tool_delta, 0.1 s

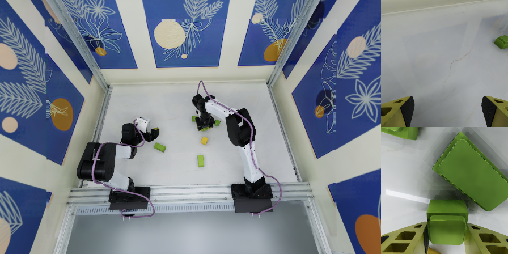R 73 943 539, 1 100 -2, 97 0 26, 31. L -230 883 521, 45 42 79, 88 -8 -46, 67. Camera 965, -1 86 51, 100 1 0

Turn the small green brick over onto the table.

R493491446517503501469 L526547496470513512499
